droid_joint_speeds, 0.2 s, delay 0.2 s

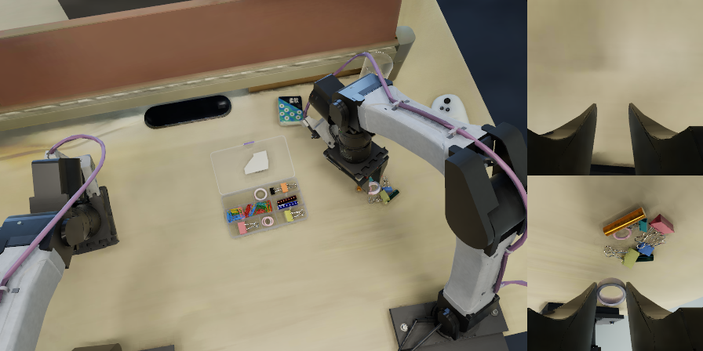R joints 24 114 84 -69 7 -8, 280 -217 68, -10 -18 -98, 55 -83 9, 28. L joints -3 70 48 -46 -4 -8, 240 303 109, 39 5 -92, 11 -99 0, 30. Camera 3 43 868, 38 -6 -92, -16 -99 0

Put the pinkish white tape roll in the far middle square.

[0.09, -0.22, -0.13, 0.32, -0.14, 0.35, 0.81, 0.00, 0.00, 0.00, 0.00, 0.00, 0.00, 0.65]
